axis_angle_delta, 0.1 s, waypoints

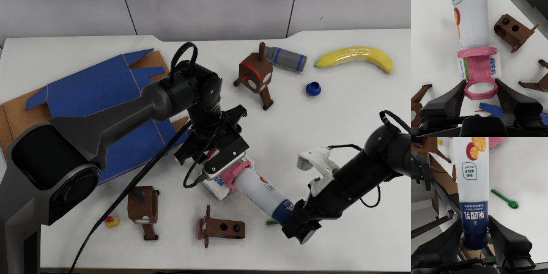R 130 -150 111, -37 56 -74, 41 -62 -67, 49. L 280 -2 93, -15 -12 -98, -64 77 0, 60. Camera -11 -21 851, 40 5 -92, 1 -100 -5

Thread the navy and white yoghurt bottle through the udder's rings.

right position: 1.2 0.3 0.2; rotation: -0.24 -0.60 -0.76 2.0; gripper: 0.7
left position: 0.0 0.0 0.0; rotation: 0.15 -0.01 -0.99 0.4; gripper: 1.9
